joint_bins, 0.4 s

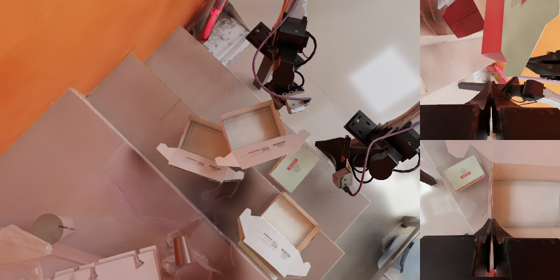R joints 32 45 41 -40 -15 -27, 185 -81 290, 45 58 -67, 86 -48 16, 1. L joints -2 37 27 -21 46 -32, 193 87 309, 57 -74 -36, -26 -58 77, 0. Camera 522 -57 1543, -9 -8 -99, -69 73 0

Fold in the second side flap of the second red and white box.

128 128 128 128 128 128 1 128 128 128 128 128 129 0
